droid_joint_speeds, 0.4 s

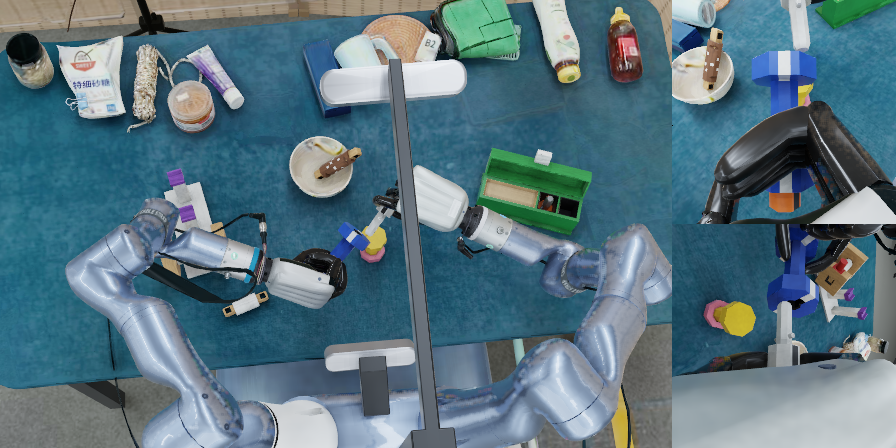R joints 42 -91 8 -63 -119 83 0, 371 -56 179, 16 67 -73, 22 70 68, 26, tips -6 96 115, -22 115 143, -25 79 89, -39 79 74, -58 82 68. L joints -65 -86 9 -56 146 83 50, 305 36 126, 56 -51 -65, -73 -67 -10, 24, tips 3 97 119, 24 117 143, 24 77 86, 39 75 74, 56 75 66. Camera -133 70 1474, 35 -3 -94, -8 -100 0

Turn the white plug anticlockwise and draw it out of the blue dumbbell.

[0.50, 0.41, -0.52, 0.24, -0.44, -0.05, 1.08, 1.00, 0.000, 0.000, 0.000, 0.000, 0.000, 0.000, 0.000, 0.000, 0.000, 0.000, 0.000, 0.000, 0.000, 0.000, 0.000, 0.00, 0.00, 0.00, 0.00, 0.00, 0.00, 0.00, 1.00, 0.000, 0.000, 0.000, 0.000, 0.000, 0.000, 0.000, 0.000, 0.000, 0.000, 0.000, 0.000, 0.000, 0.000, 0.000]
